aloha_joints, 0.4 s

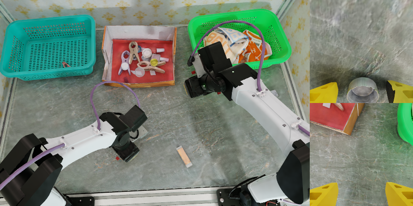R joints 21 92 74 -44 1 0, 365 -163 151, 42 16 -89, 36 -93 0, 52. L joints -42 100 54 -45 0 4, 193 104 12, 0 1 -100, -76 -65 0, 52. Camera 1 -2 858, 39 -1 -92, -6 -100 -1
[-0.741, 1.740, 0.949, -0.783, -0.002, 0.066, 0.56, 0.363, 1.612, 1.285, -0.769, 0.009, 0.004, 0.56]

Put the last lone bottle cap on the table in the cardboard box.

[-0.742, 1.740, 0.950, -0.781, 0.002, 0.066, 0.26, 0.363, 1.612, 1.285, -0.769, 0.009, 0.004, 0.56]
